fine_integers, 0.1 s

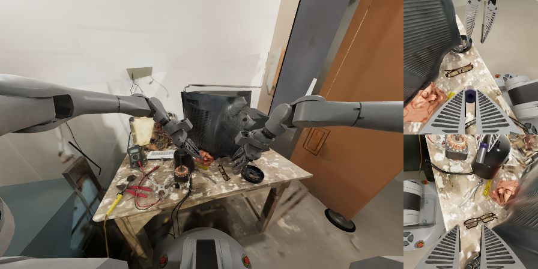R 369 -157 166, 28 37 -89, 96 -8 27, 42. L 413 46 191, -3 -62 -79, -99 13 -7, 19. Base. Camera -121 26 589, 89 -1 -45, 0 -100 1
36860,-15651,16551,-21396,-20864,-7250,4237,41293,4650,19064,16964,-19817,6575,1883,0,0,0

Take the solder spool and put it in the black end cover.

37225,-10634,19332,-20852,-20602,-7933,4346,42154,5485,20997,16686,-17843,8374,1448,0,0,4
